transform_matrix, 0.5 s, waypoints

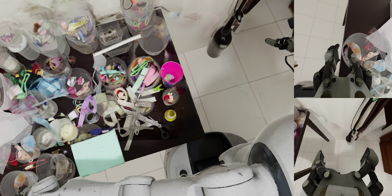R 460 -246 202, 80 11 -59, 15 -99 2, 121. L 64 944 97, -3 77 -64, 96 20 19, 24. Camera 149 398 1029, 21 -5 -98, -24 -97 0
right matrix: 0.580 0.146 0.801 0.460 0.099 -0.989 0.108 -0.246 0.808 0.017 -0.589 0.202; gripper: 0.121
left matrix: -0.274 0.961 -0.027 0.064 0.611 0.195 0.767 0.944 0.743 0.194 -0.641 0.097; gripper: 0.024

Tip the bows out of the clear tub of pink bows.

left matrix: -0.149 0.983 0.110 0.071 0.614 0.004 0.789 0.877 0.775 0.185 -0.604 0.168
